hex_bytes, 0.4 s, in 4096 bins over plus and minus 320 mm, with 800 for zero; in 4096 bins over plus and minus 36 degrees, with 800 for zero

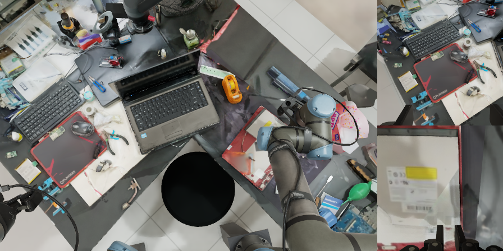R 401 1182 252, 0 100 1, 67 0 74, 16. L -445 819 3, -12 87 47, 97 1 23, 88. Camera 1241, 0 98 22, 100 0 0

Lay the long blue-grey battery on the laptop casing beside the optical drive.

9C2A9782680D7ED85BD0E800800800800800800002
